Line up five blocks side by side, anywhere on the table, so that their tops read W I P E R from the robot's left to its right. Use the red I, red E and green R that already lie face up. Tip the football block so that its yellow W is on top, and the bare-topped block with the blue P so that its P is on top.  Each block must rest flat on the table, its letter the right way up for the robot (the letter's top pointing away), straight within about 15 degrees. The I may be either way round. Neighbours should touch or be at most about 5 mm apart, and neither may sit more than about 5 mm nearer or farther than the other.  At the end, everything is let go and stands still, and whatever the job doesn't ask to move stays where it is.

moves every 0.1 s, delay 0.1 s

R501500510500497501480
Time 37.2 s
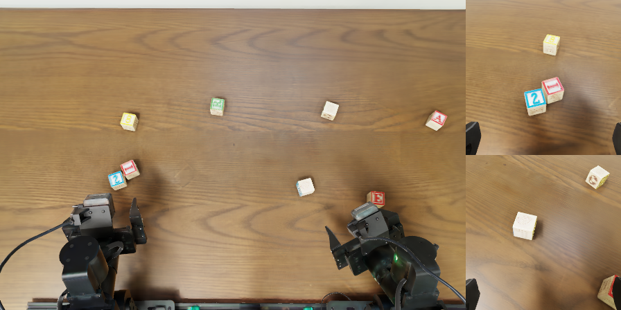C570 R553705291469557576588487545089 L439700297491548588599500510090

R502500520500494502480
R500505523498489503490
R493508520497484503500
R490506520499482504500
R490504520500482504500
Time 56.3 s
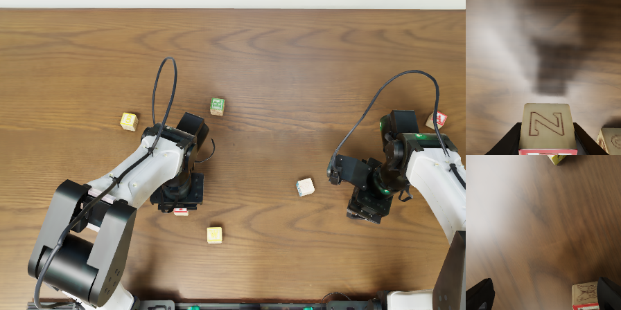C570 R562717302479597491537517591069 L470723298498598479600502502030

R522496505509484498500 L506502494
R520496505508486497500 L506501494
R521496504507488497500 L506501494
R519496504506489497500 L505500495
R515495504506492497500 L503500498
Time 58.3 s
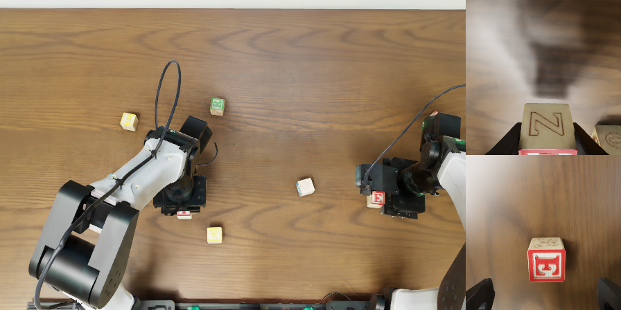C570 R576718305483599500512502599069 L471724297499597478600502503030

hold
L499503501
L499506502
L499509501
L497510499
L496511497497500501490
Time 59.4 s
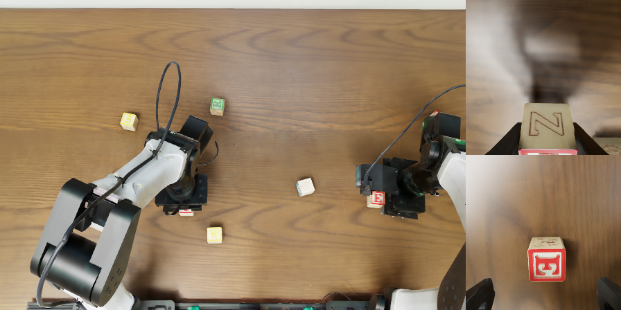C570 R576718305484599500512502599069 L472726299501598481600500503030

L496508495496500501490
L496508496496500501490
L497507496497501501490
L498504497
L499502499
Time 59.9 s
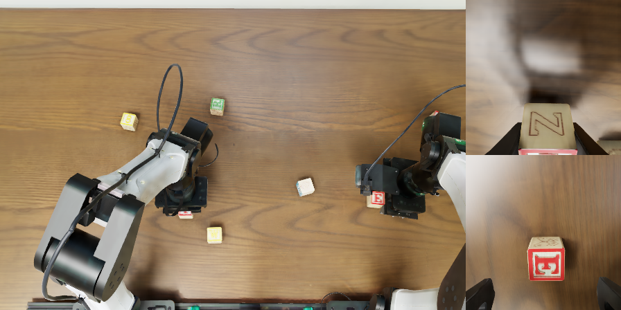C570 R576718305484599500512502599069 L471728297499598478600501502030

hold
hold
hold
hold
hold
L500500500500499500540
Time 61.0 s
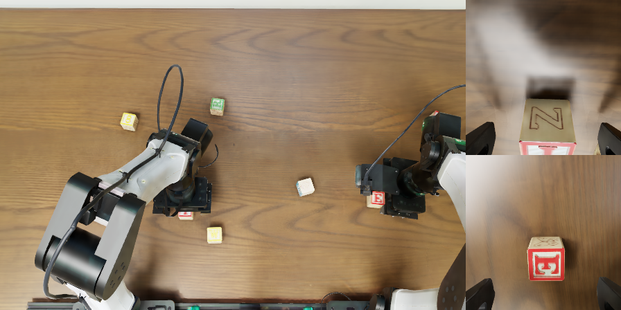C570 R576718305484599500512502599069 L471728297499597478600501502070

hold
L501491502500503500500
L503482504500506500500
L503481507502514498500
L505483512506521496500
L504484510507527496500
L503483509508529496500
L503482509508531496500
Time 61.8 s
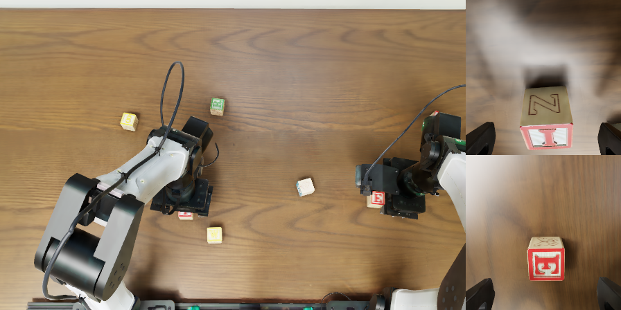C570 R576718305484599500512502599069 L471725297498597476599498486070

L503483508508532496500
L502484506507533497500
L502484506507533497500
L501485505507533497500
L501485504507533497500
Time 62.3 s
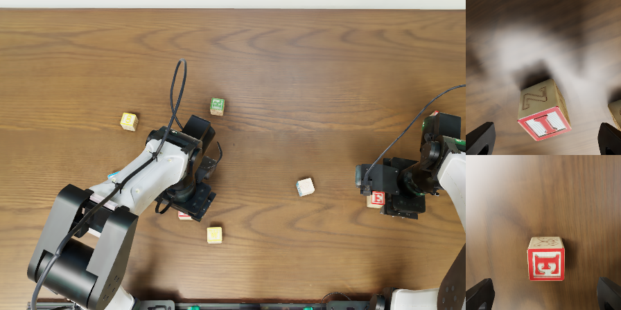C570 R576718305484599500512502599069 L471723298498598481588493453070

L501485503507533498500
L501486501507533498500
L500487500506533498500
L499488500506533498500
L500488501506533498500
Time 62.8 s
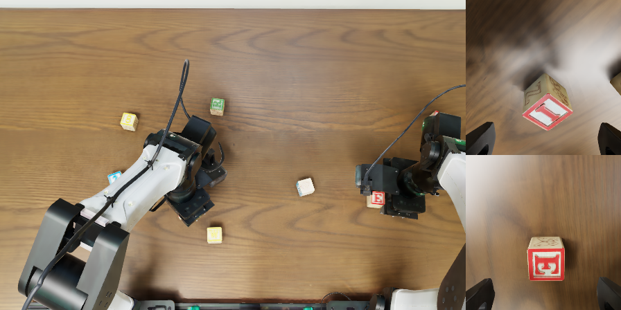C570 R576718305484599500512502599069 L471719298497599487566493425070

L501488500506533498500
L501488500506533498500
L501488500506533498500
L502489500506533498500
L503490499506534498500
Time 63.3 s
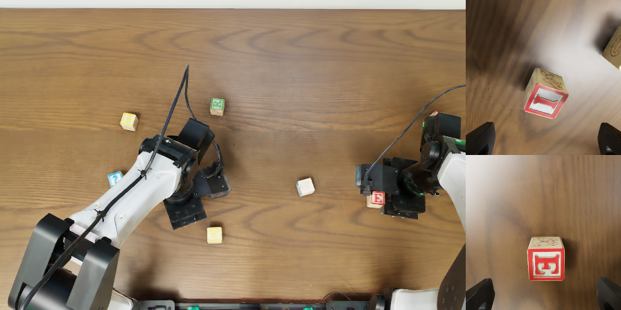C570 R576718305484599500512502599069 L470717298497600492536493407070

L503495499506528498500
L502498499505522499500
L502501499504517499500
L502500499504513500500
L502497500504510500500
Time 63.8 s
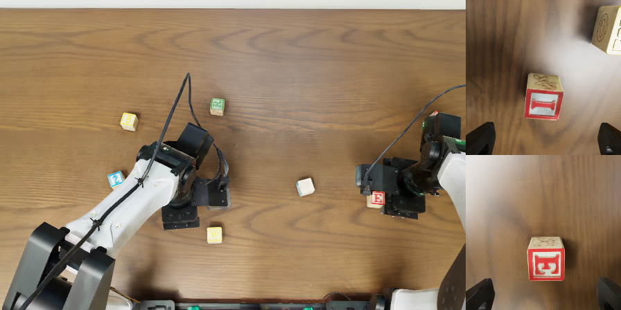C570 R576718305484599500512502599069 L470718297499600495511495401070

L502495500503507500500
L503494501503505500500
L503494501504504500500
L503494501504504500500
L502495501503503500500
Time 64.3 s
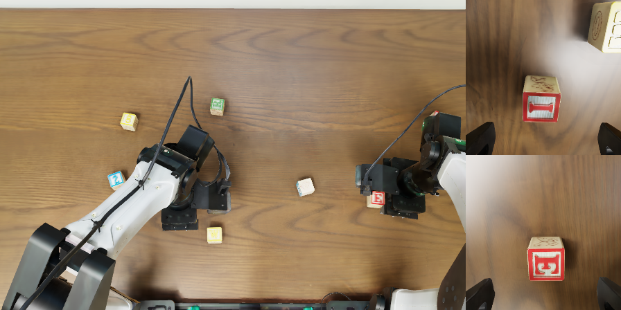C570 R576718305484599500512502599069 L471718297499600496505496400070

L500497501
hold
hold
hold
hold
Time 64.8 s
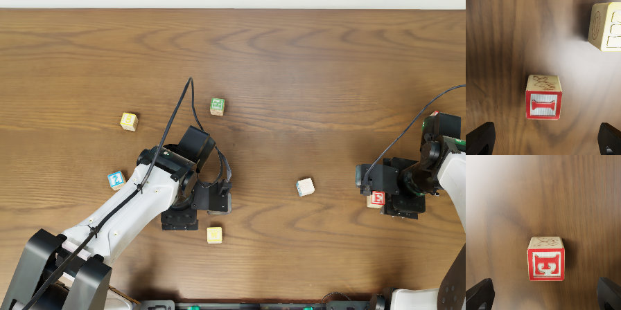C570 R576718305484599500512502599069 L471717297498600498503498400070

hold
L499509499500503500500
L498516499500505500500
L497520497499506500500
L497520496498504501500
L497519497497502501500
L497518497496500502500
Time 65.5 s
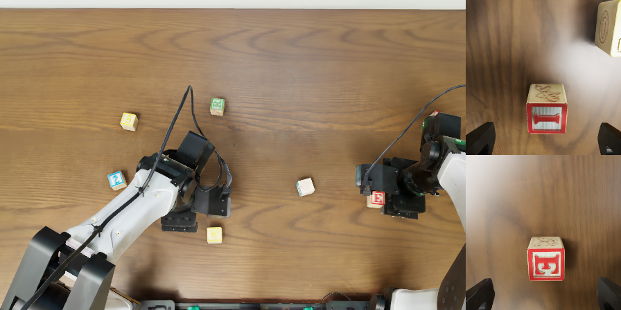C570 R576718305484599500512502599069 L471722298500600501498501400070

L497516497496500502500
L497514497497500501500
L498513498
L498513500497499501500
L499513501497499501500
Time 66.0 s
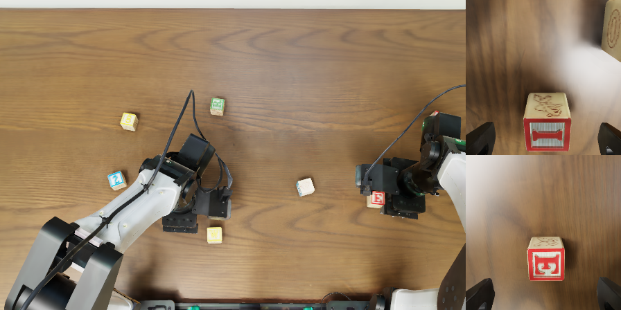C570 R576718305484599500512502599069 L471725298500600501497501400070

L498511499497499501500
L498508499497499501500
L498507498497499501500
L497507498497499501500
L498506498
L498506498
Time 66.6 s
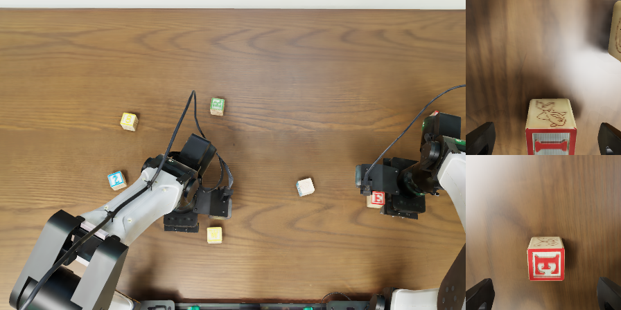C570 R576718305484599500512502599069 L471727298499600500497500400070

L498505499
L499502500
hold
hold
hold
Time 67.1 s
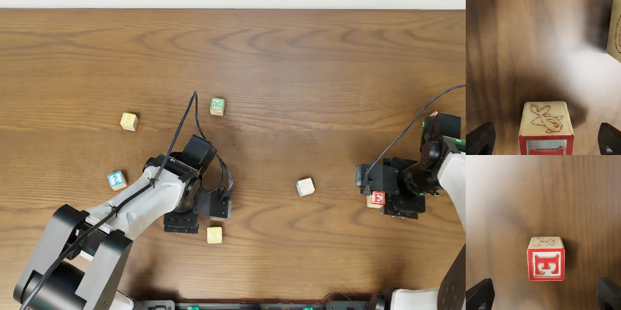C570 R576718305484599500512502599069 L471728297498600498497498400070

L501500501500500500460
L501500501500500500460
L501500501500500500470
L501499501501500499489
L501499501501500499491
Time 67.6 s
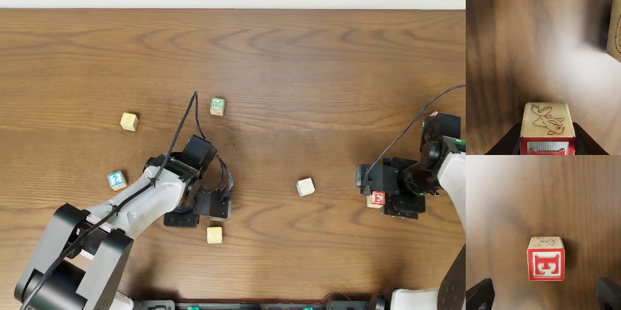C570 R576718305484599500512502599069 L471728297498600498497498400030

L501499501501500500491
L501499501500500500491
L501485503
L503472506501499500490
L509459503502498499490
L514451500505497497490
L518461490505496497490
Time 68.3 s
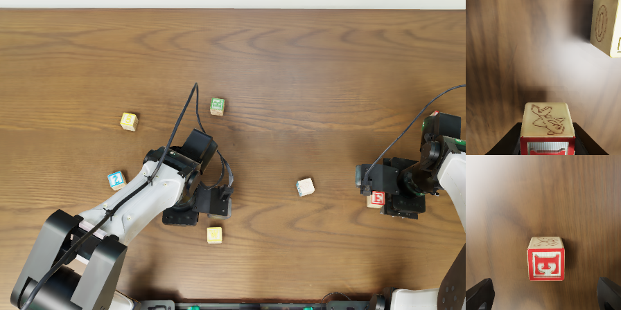C570 R576718305484599500512502599069 L471721296496600495498495400030

L521474484505496498490
L515486486502496499490
L511492486501496499490
L509494486501496499490
L509495483501497499490
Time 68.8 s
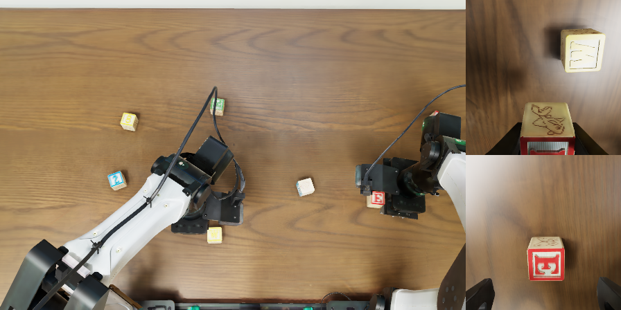C570 R576718305484599500512502599069 L477714292498600498499498400030

L506497483500497500490
L503499485499497500490
L502501487499497500490
L501503487
L502504487
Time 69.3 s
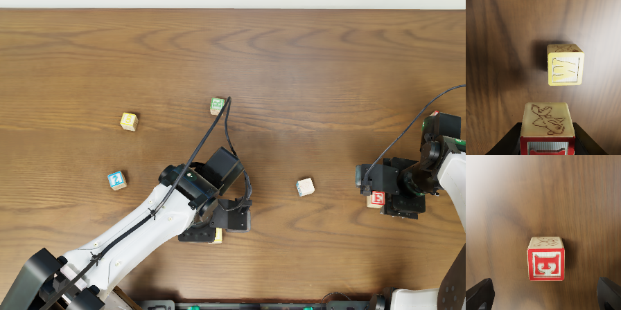C570 R576718305484599500512502599069 L480714288499600499501499400030

L502505488
L502503491
L501502492
L500500494
L500499495
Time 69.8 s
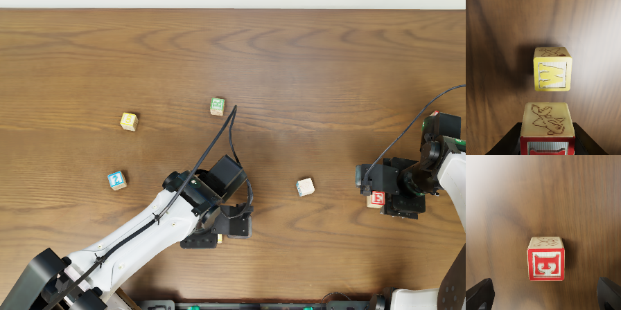C570 R576718305484599500512502599069 L480716286498600498502498400030

L500499495
L500499495
L500499496
L500499497
L500500498
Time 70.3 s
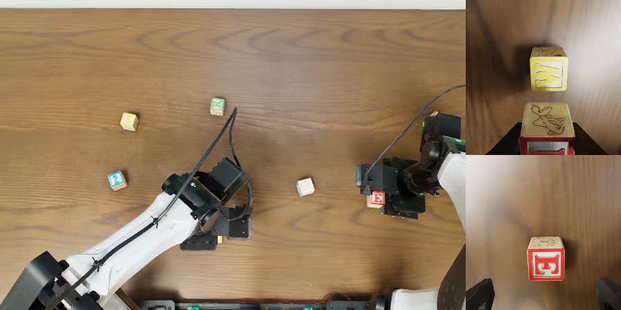C570 R576718305484599500512502599069 L480715285498600499502499400030

hold
hold
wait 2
L515499500
L530499500
L531498503
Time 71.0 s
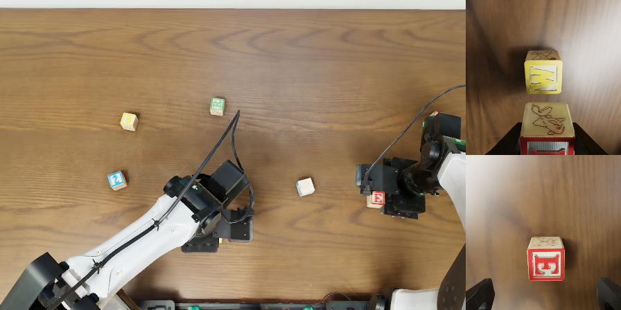C570 R576718305484599500512502599069 L482716284498600498501498400030

L536497507501497500490
L541495509501496500490
L536496508501497500490
L524509508501497500490
L513519506501497500490
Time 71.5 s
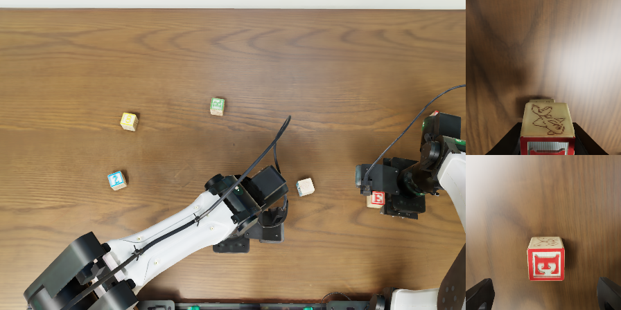C570 R576718305484599500512502599069 L496715284498600498501498400030

L509520505
L500520501
L494521500499499503490
L493521501499500503490
L494517501499500503490
